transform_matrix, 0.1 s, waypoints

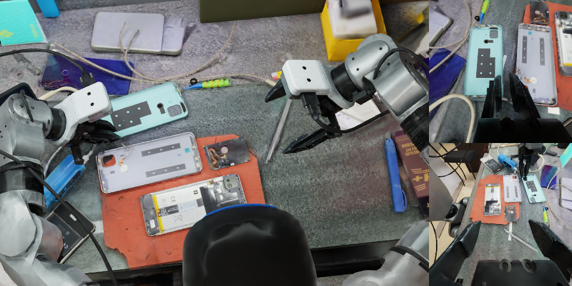R 299 -88 147, -11 74 -67, 99 12 -4, 82. L 366 170 35, 15 -66 -73, -97 -24 3, 11. Camera -68 46 882, 42 -5 -90, -11 -99 0
right matrix: -0.051 0.993 -0.110 0.299 0.665 0.116 0.738 -0.088 0.745 -0.036 -0.666 0.147; gripper: 0.082
left matrix: 0.196 -0.970 0.147 0.366 -0.706 -0.243 -0.665 0.170 0.680 0.026 -0.732 0.035; gripper: 0.011

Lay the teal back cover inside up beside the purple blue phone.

right matrix: -0.061 0.993 -0.097 0.301 0.659 0.113 0.743 -0.086 0.749 -0.019 -0.662 0.155
left matrix: 0.195 -0.969 0.149 0.328 -0.688 -0.244 -0.684 0.194 0.699 0.031 -0.714 0.095; gripper: 0.034
